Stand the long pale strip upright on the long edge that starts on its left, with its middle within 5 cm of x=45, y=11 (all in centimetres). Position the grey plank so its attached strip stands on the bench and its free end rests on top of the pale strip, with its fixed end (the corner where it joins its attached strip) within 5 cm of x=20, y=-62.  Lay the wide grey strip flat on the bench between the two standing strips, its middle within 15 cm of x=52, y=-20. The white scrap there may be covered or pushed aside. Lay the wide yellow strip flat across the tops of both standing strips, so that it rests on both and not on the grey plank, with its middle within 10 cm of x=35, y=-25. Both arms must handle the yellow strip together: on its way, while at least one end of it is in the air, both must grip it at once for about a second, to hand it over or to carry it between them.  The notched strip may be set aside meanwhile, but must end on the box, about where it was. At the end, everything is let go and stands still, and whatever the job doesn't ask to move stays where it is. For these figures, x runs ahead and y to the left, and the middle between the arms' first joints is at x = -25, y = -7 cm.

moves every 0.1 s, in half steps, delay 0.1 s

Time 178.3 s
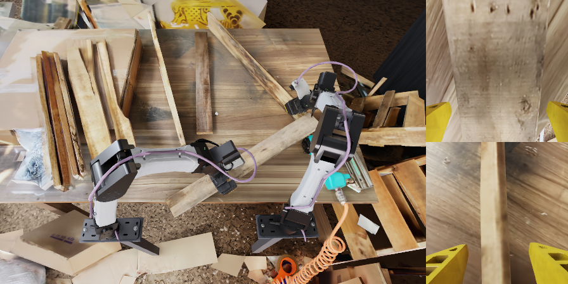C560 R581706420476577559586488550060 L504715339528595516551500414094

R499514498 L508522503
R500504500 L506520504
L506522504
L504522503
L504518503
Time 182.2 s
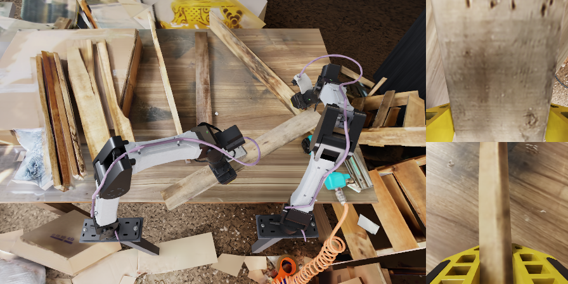C560 R582700421475581554587494550020 L504702341522597509550496413076

R499472512509498505490 L512482503499500489490
R495476513511498504490 L512486501500500491490
R491478513509496505490 L509488500499498494490
R488480512509496505490 L508490498499498494490
R488480512509496505490 L508488498499498494490
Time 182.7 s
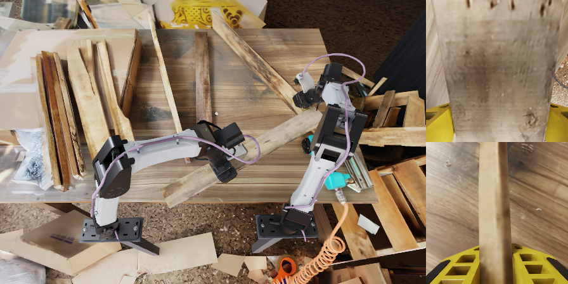C560 R584699421476581554587494549020 L504701342524597508548495413075

R490482512509496505490 L506490499
R490484512509496505490 L505490497
R490484512509496505490 L505492497
R489484510509496505490 L505494497
R489486510508498503490 L504498498
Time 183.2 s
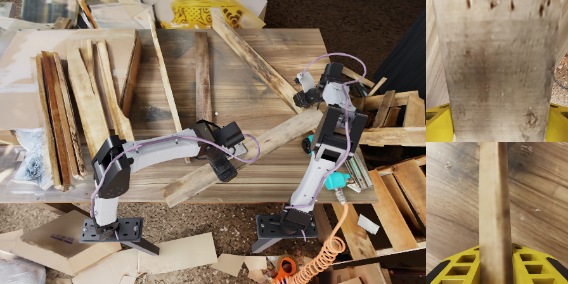C560 R584699421475580554587494549020 L505700342526596508548495413075

R494486510508498503490
R493488508505498502490
R494490505
R495492504 L501502497
R495492503 L498504496
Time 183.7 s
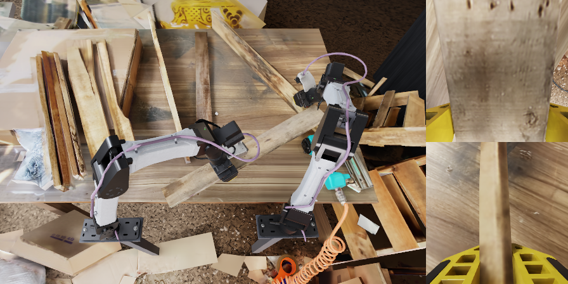C560 R584698422474579556587494549020 L505700342527596508549494413075

R496494502 L498504496
R496496502 L497504499
R497496499 L497504499
R497496499 L497504499
R497498499 L496504497
L497504499
L496504500
L496504500
L497504499
L497504499
L497504499
L496504500
R507490505497504504490 L497476512497502504490
R514482511495506507490 L499450525495504504490
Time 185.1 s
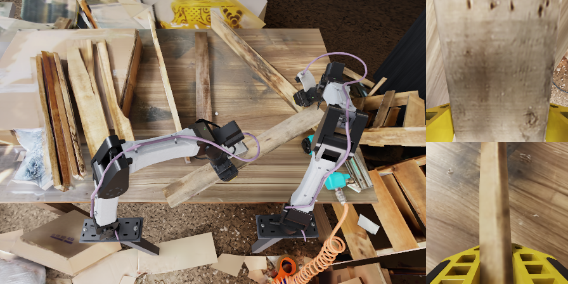C560 R584697422473578557586494550020 L506699342527596508549494413075

R518482514494508510490 L500444527495506504490
R530496521492512511490 L503454547500510500490
R545524525488518512490 L504470567504516498490
R547536519487518511490 L506488564506514499490
R555538522487522511490 L511492577511518495490
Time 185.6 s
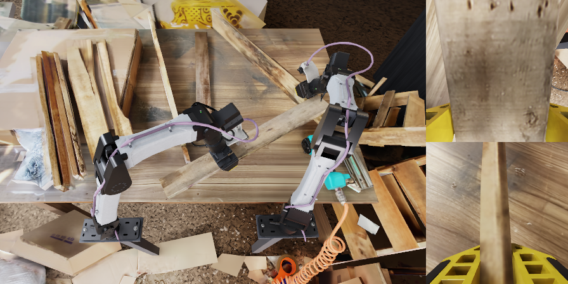C560 R584689426471576558587496549020 L505688347530595503548488413075

R564534522489524510490 L515494586513520489490
R560534518490522507490 L516498574513518489490
R567536519490524507490 L520504586517522485490
R570534521492524506490 L522508591519524480490
R571534523492526506490 L524506595518524478490
